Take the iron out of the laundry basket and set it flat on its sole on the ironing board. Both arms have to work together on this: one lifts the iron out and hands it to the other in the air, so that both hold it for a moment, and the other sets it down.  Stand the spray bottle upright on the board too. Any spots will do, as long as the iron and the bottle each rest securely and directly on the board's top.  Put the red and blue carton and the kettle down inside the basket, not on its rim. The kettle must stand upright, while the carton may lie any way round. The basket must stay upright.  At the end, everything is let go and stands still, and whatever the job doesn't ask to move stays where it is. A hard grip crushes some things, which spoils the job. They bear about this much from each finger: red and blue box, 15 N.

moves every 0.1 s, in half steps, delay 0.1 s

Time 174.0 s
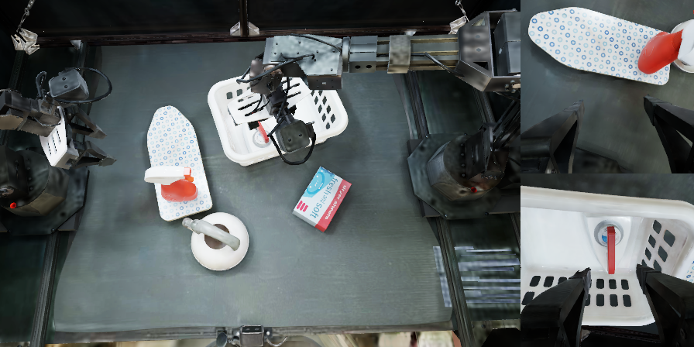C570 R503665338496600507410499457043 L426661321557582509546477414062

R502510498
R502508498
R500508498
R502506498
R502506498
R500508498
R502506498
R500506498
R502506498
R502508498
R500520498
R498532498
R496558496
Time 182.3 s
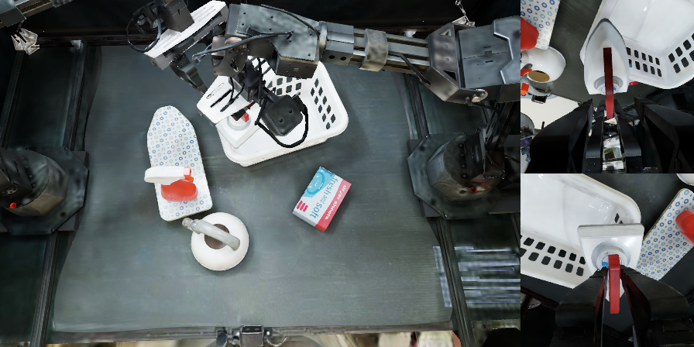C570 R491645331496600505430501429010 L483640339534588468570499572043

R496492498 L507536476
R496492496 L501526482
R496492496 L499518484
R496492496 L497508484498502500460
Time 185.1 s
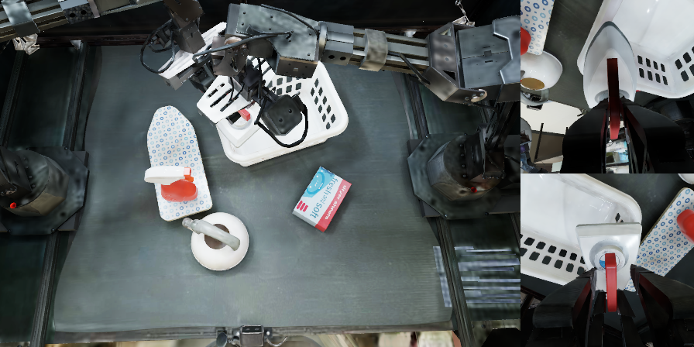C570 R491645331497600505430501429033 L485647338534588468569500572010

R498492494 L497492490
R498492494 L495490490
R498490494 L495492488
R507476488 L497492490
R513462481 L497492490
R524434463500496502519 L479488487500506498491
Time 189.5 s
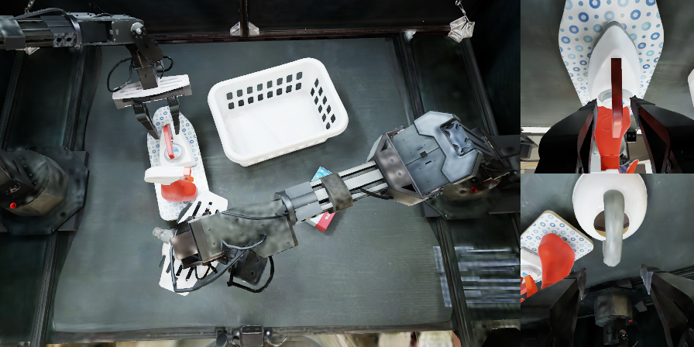C570 R466658275470594513462501407052 L450674334511588454597502526034

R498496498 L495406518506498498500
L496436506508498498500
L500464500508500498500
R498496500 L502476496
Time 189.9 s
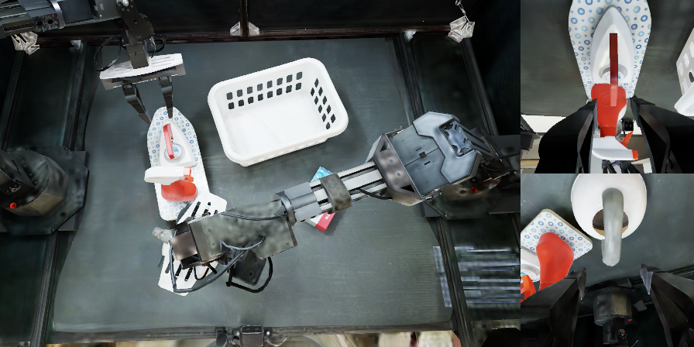C570 R466658275469594513462500407052 L449662337511589456596502527034

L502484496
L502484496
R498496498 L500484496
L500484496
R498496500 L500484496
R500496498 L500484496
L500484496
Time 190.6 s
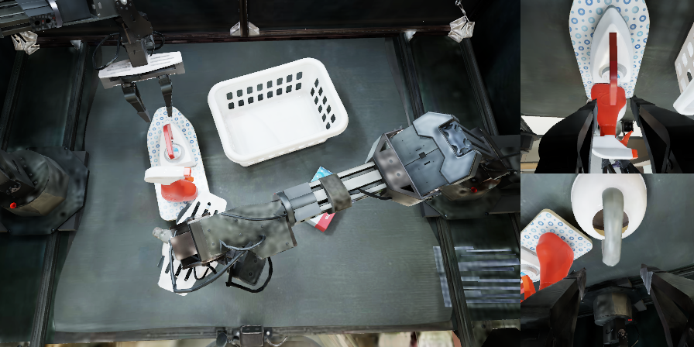C570 R466658275469594513462500407052 L449662337511590457596502527034

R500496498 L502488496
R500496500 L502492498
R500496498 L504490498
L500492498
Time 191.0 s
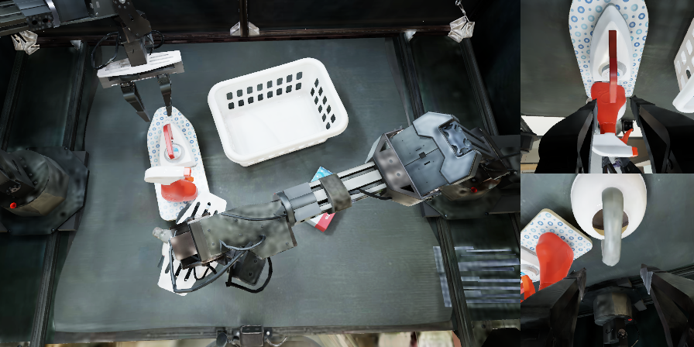C570 R466658275469594513462500407052 L449661337511590457596501527034

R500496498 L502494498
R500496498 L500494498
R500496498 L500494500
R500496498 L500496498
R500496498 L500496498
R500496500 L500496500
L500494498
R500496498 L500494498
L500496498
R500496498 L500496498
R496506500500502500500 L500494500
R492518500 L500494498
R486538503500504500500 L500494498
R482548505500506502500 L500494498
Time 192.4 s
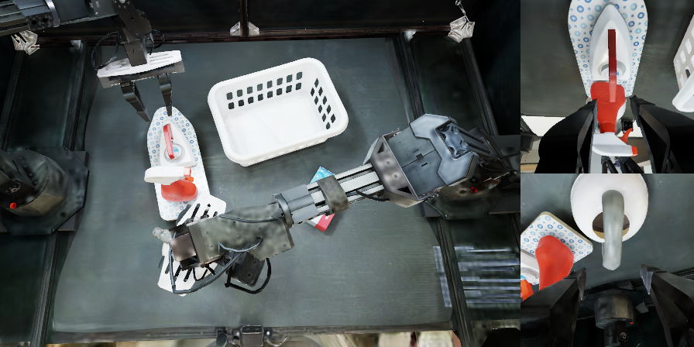C570 R465661275470594514461501408052 L449660337511590457596501527034

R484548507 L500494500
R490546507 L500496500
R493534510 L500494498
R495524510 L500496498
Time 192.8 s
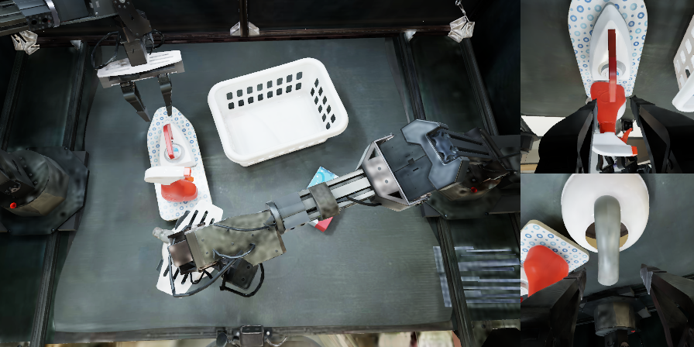C570 R463669275469594514460500409052 L449660337511590457596501527034

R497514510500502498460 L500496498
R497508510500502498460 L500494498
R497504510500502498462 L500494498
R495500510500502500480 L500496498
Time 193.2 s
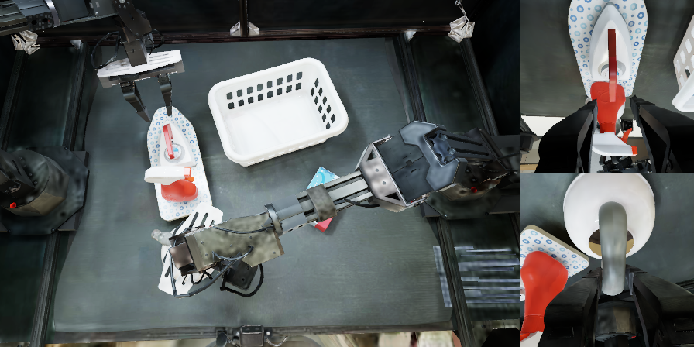C570 R463671275469594514460501408020 L449660337511590457596501527034

R496500508500502500481 L500496498
R495500510500502500481 L500496498
R500488506 L500496500
R502476506 L500494498
R510448501 L498496498
R516418497 L500496498
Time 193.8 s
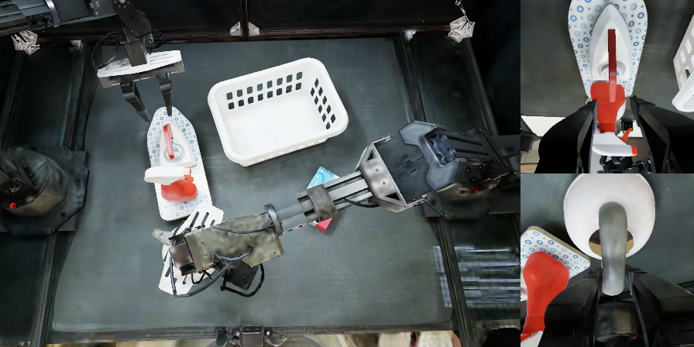C570 R464670275472595515459502409020 L449660337511590457596501527034

R514408493 L500496500
R513404489497500510490 L500494500
R507428490497498510490 L500494498
R502448492496498508490 L500496500
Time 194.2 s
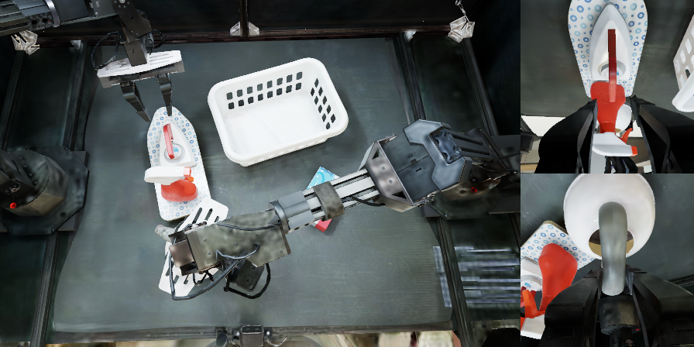C570 R466662275472595516458503409020 L449660337511590457596501527034

R500462498498498506490 L500494498
R498466502498500506490 L500496498
R498466502498500506490 L500494500
R498464498498498506490 L500496498
R498464502498500506490 L500496498
R498464500498498506490 L500496498
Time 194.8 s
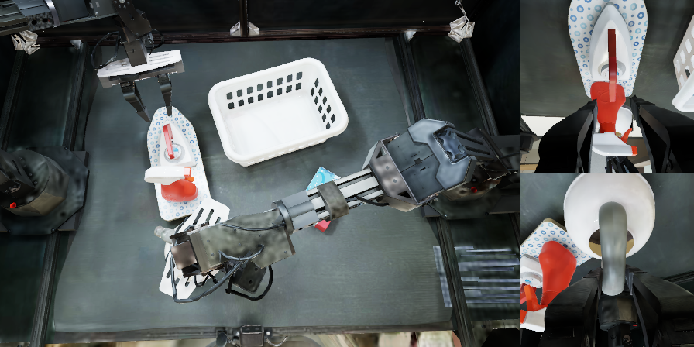C570 R467661274472595516458502409020 L449660337511590457596501527034

R496464500498498506490 L500494498
R496464500498500506490 L500496498
R496464498498500508490 L500496498
R496472500498500506490 L500496500
R498472500498498506490 L500496500
